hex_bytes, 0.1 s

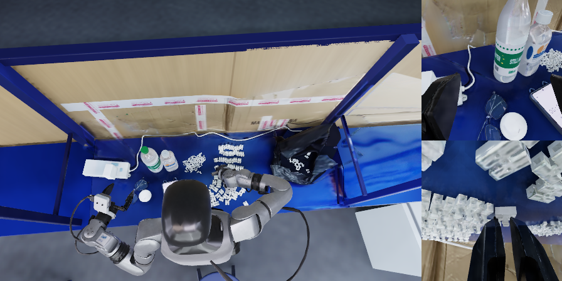R 32 1004 303, -27 82 51, -90 -2 -44, 10. L -334 844 174, 30 29 91, 95 -4 -30, 80. Camera 1026, 0 91 40, 100 0 0

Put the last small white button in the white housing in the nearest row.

7DF7F67E18087F87FDE27800800800800800800000
